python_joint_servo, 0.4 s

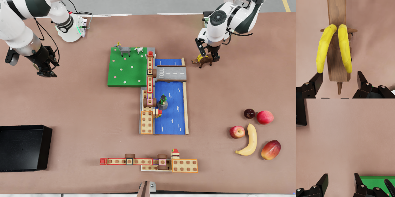R joints 18 -16 -4 -127 -1 113 107, 461 -404 332, 0 0 -100, -100 1 0, 53. L joints -28 -20 -5 -172 14 141 31, 233 423 78, -7 25 -97, -97 -26 0, 69. Camera 855 34 1047, -33 -1 -94, 0 100 -2
right.servo_j([0.319, -0.272, -0.065, -2.209, -0.009, 1.973, 1.862])
right.gripper.move(0.053)
left.servo_j([-0.481, -0.347, -0.090, -3.007, 0.251, 2.456, 0.539])
left.gripper.move(0.069)

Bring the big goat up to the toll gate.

left.servo_j([-0.480, -0.347, -0.093, -3.007, 0.253, 2.456, 0.539])
left.gripper.move(0.002)
